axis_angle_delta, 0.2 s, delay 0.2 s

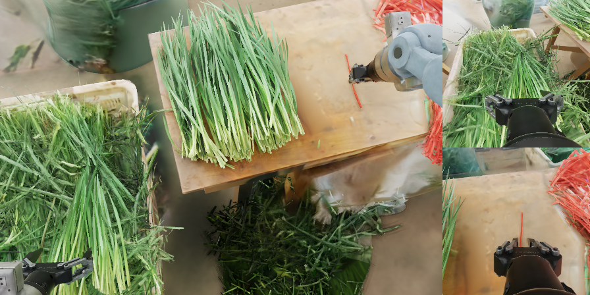R 758 -154 17, 42 9 -91, 21 -98 0, 27. L 289 446 -23, 61 8 -78, 14 -99 0, 103. Camera 171 106 820, 42 5 -91, 12 -99 0

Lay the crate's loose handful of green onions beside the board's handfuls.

right position: -2.5 -1.5 6.5; rotation: 0.25 -0.78 -0.58 3.2; gripper: 2.8
left position: 3.2 0.3 -5.8; rotation: 0.63 0.12 -0.77 0.7; gripper: 10.4
